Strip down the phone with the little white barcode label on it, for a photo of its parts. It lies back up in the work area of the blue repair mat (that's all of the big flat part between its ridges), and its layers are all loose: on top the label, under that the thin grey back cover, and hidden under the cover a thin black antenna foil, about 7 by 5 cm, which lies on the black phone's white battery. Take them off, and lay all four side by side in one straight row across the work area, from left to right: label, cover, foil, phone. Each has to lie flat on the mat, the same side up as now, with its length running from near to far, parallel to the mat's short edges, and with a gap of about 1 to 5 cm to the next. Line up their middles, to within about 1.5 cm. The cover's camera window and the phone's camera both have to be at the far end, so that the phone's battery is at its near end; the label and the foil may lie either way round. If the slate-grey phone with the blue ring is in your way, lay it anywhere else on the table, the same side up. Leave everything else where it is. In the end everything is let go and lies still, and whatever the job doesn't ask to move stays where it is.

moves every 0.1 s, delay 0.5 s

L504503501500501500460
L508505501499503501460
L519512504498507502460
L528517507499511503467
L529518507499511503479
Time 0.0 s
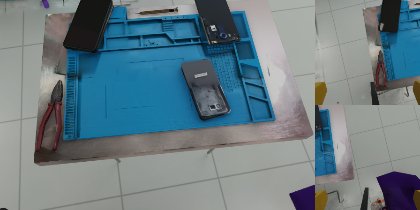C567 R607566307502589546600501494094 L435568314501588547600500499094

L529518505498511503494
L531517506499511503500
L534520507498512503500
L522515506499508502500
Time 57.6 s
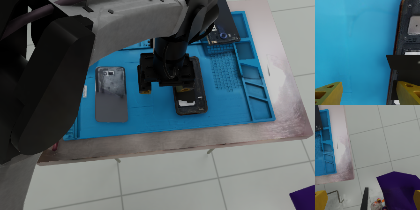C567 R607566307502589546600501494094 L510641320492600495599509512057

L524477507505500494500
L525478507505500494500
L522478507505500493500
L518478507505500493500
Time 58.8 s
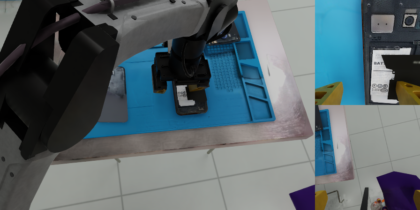C567 R607566307502589546600501494094 L517640321492600495599508513057

L501492500
L500493500
L500495500
hold
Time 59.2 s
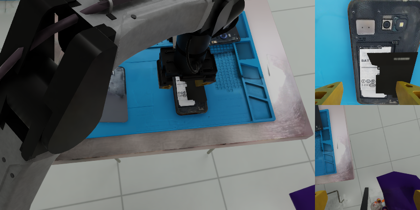C567 R607566307502589546600501494094 L520638322495600497599505514057

L499502499
L499503499
L499503499
L499503499
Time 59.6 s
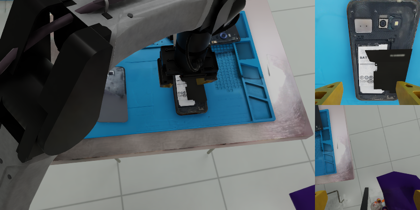C567 R607566307502589546600501494094 L520636322497600498599503514057

L498503499
L498503499
L499503499
L498503499
L499503499
L501503499
L505502498
L513503498
L520503499500499500500
L519504502
L514513503
L509518502
L507518503
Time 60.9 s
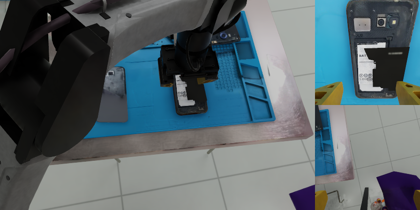C567 R607566307502589546600501494094 L521635321497600498599503513057

L506517503
L506516504
L505518504
L504520503
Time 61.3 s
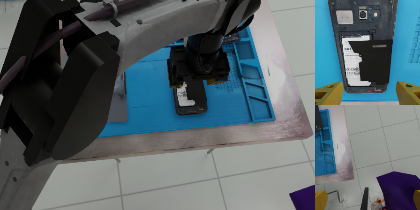C567 R607566307502589546600501494094 L525634320498600499599502513057

L501520501
L500521499497499503500
L499522499497499503500
L500520499498499503500
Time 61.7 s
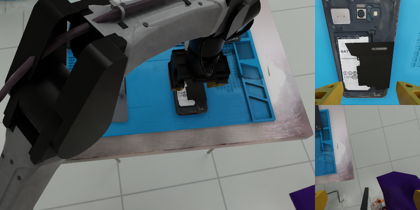C567 R607566307502589546600501494094 L526637320498600499599502514057

L500517499
L500515500
L500515500
L499515500
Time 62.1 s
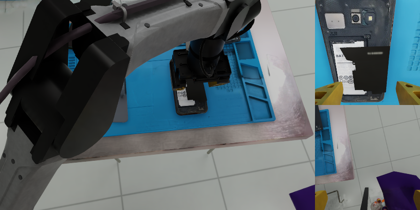C567 R607566307502589546600501494094 L527638321498600500599502514057

L499515500
L499513500
L499509500
L500503501
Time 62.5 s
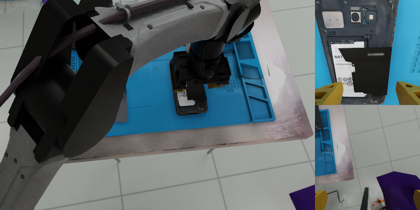C567 R607566307502589546600501494094 L527639321498600499599502515057

hold
hold
L500501501500500500495
L500501501500500500495
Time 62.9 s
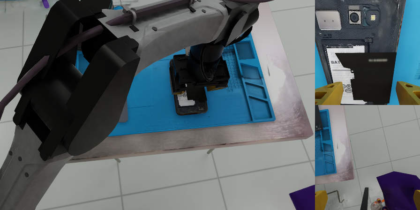C567 R607566307502589546600501494094 L527642320496600498599504515057

L501501501500500499494
L501501500500501499494
L501501500499501499494
L500501499499500500494
L499501499499500500494
